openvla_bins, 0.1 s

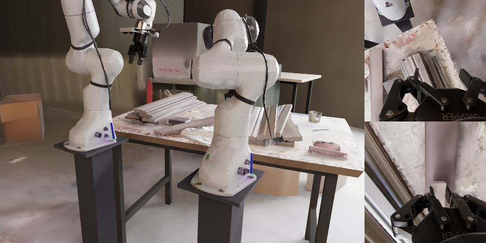R 290 -66 1626, -9 97 21, -64 -22 74, 29. L -256 -306 1513, -24 97 8, -64 -22 74, 88. Camera 425, 1 -96 -27

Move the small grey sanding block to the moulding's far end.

128 130 128 128 128 128 1 128 128 128 128 128 128 255
